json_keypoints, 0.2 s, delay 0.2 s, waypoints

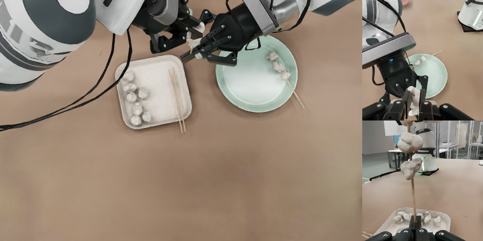R 276 -52 96, -47 86 -21, 88 48 0, 3. L 277 -54 231, -3 -71 -71, -100 5 -1, 15. Camera 1 -1 858, 19 -5 -98, 0 -100 5
{"right": {"points": [331.7, -155.5, 121.7, 266.0, -57.7, 96.2, 285.8, -47.0, 96.2]}, "left": {"points": [280.8, 30.5, 315.5, 259.8, -53.7, 230.7, 294.9, -55.3, 230.9]}}

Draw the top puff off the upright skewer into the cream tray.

{"right": {"points": [331.9, -155.7, 121.7, 267.0, -57.5, 96.4, 284.6, -47.9, 96.4]}, "left": {"points": [281.1, 29.6, 328.7, 265.1, -54.6, 243.9, 289.9, -55.8, 244.0]}}
